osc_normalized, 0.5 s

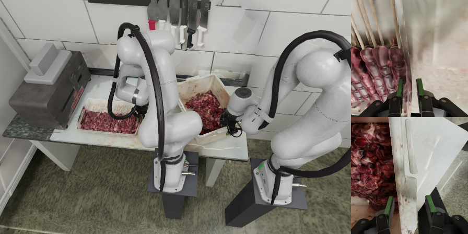R 234 -29 165, 7 3 -100, -88 -47 -7, 55. L 318 504 52, -19 17 -97, -6 -98 -16, 25. Camera -441 196 1189, 58 6 -81, 11 -99 1

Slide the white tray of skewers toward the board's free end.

[0.000, 0.005, 0.000, 0.000, 0.000, 0.000, -0.23, 0.000, 0.001, -0.003, 0.000, 0.000, 0.000, 0.45]
